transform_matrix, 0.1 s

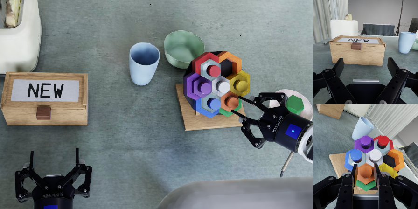R 430 -167 111, 72 59 -36, 67 -47 58, 33. L 351 255 80, 100 -1 -1, -1 -100 5, 88. Camera -24 178 845, 53 -17 -83, -11 -99 13
right matrix: -0.175 0.667 0.724 0.430 0.655 -0.470 0.591 -0.167 0.735 0.578 -0.355 0.111; gripper: 0.033
left matrix: 0.013 -0.006 1.000 0.351 0.046 -0.999 -0.007 0.255 0.999 0.046 -0.013 0.080; gripper: 0.088

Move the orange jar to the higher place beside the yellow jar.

right matrix: -0.176 0.666 0.725 0.433 0.655 -0.470 0.591 -0.167 0.734 0.579 -0.354 0.108; gripper: 0.032
